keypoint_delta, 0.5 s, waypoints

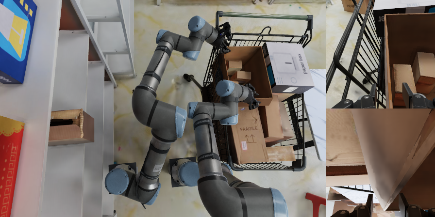R 551 956 323, 80 59 5, -7 1 100, 40. L 422 964 632, 75 66 3, 6 -1 -100, 40. Camera 1863, 5 96 26, 100 -5 0

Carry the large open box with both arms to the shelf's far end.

R501501500496501540502500460 L502501500497500539501498460
